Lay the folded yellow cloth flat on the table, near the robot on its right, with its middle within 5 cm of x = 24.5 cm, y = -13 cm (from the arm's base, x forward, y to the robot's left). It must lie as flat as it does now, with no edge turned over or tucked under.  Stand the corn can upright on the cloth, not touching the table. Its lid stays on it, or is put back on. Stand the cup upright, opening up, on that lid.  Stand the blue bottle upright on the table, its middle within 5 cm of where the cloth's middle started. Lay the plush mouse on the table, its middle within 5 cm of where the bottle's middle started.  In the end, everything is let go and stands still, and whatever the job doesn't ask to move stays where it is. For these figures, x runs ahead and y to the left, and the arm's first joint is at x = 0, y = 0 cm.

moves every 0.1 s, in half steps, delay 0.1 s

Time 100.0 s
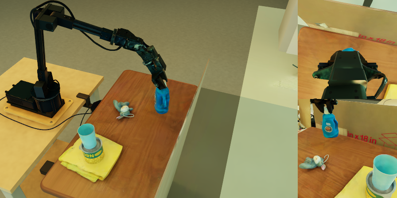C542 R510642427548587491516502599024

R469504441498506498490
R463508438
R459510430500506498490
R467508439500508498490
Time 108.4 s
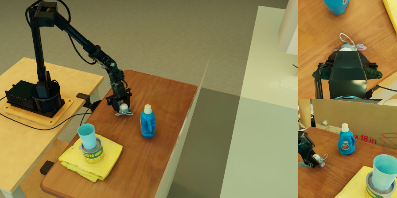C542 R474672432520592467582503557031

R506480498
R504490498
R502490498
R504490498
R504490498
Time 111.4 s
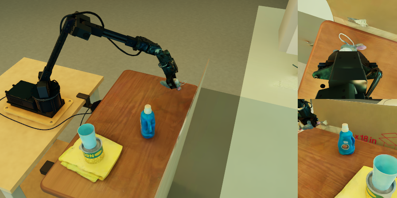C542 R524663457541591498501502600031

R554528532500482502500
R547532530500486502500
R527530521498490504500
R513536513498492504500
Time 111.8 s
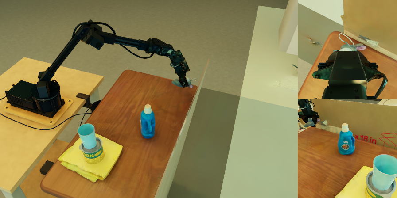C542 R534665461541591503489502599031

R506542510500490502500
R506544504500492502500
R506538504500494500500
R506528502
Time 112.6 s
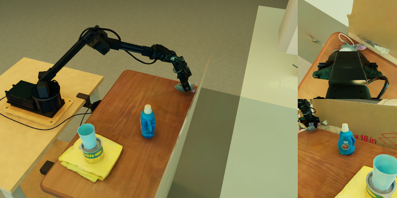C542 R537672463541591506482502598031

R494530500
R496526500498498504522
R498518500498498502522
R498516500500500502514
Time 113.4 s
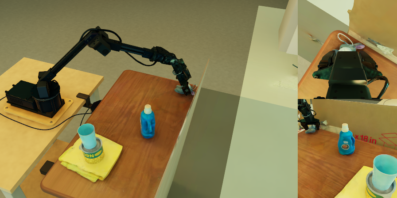C542 R536675463539592506481502598051

R500506500
hold
hold
hold
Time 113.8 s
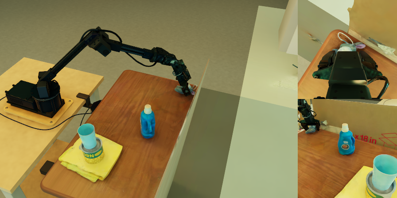C542 R536676463539592506481502598051

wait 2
R504468500500500498500
R506434500500500496500
R504402500
R504376500
R474380499500500494500
R440404503
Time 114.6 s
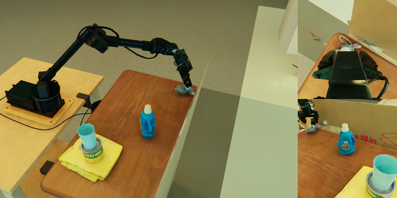C542 R535662463538592506482502598051

R422436502
R424454506
R424464502
R450472500
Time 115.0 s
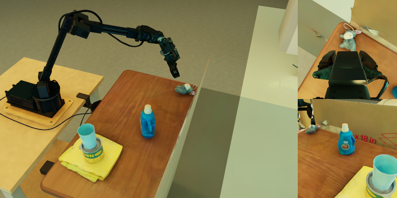C542 R522653463538593506482501598051

R450474502
R436478501
R424476502
R450474504
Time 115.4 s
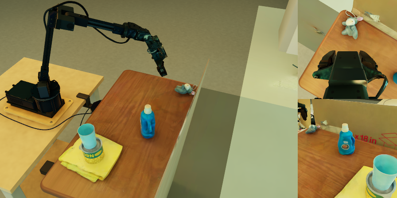C542 R510651462537593506482501598051

R450476502
R436482501
R424478500
R450478502
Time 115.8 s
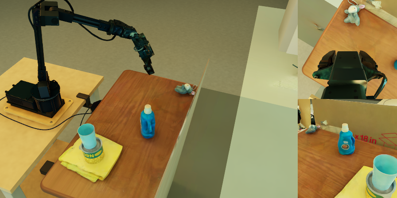C542 R498649462537593505482501598051

R456480502
R452486500
R450486500
R460484502
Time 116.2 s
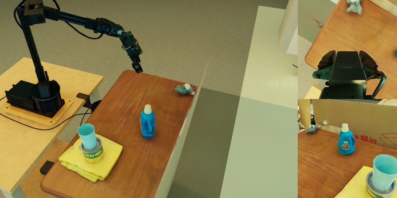C542 R489647462537593506482501598051

R468486501
R480490501
R484492501
R484492501
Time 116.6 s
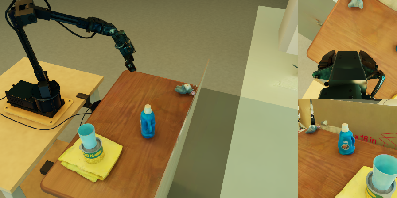C542 R484647462538592506482501598051

R482490501
R482490499
R482492499
R482492501
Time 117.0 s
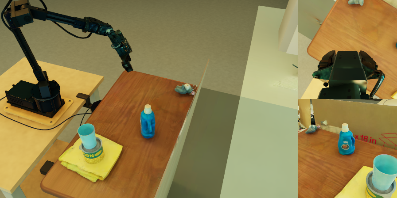C542 R481646462538592506482501598051

R488492501
R494492500
R496494500
R496494500
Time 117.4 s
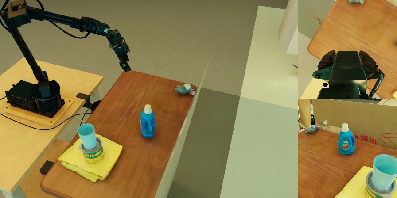C542 R479646462538592506482501598051

R498494500
R498494500
R498496498
hold
hold
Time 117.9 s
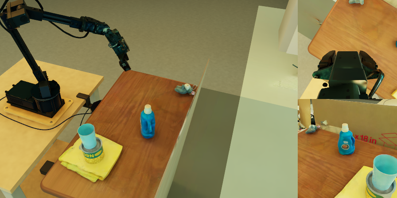C542 R479645462539592506481502598051

hold
hold
hold
hold
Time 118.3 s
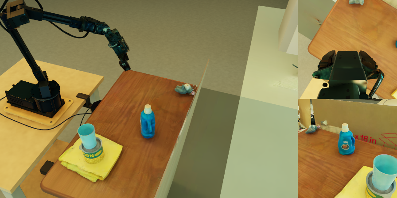C542 R479645462540592506481502598051

hold
hold
hold
hold
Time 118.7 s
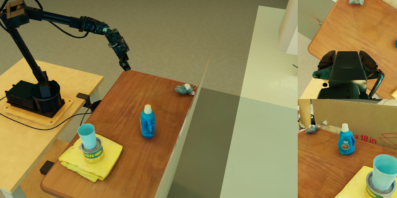C542 R479645462540592506481502598051

hold
hold
hold
hold
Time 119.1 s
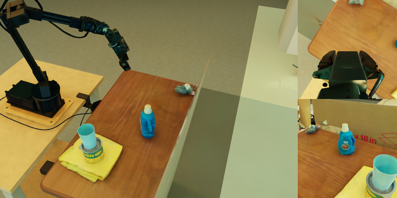C542 R479645462540592506481502598051

done
